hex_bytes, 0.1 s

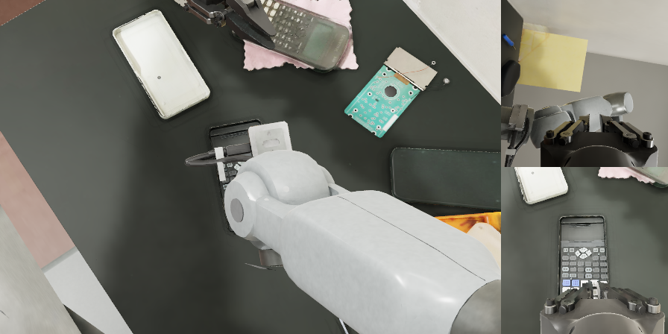R 16 929 311, -6 94 33, 98 -1 19, 10. L 15 577 348, 61 -14 -78, 3 -98 21, 17. Camera 949, 0 94 35, 100 0 0

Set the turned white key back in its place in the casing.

800800800800800800E5D800800800800800800CF6
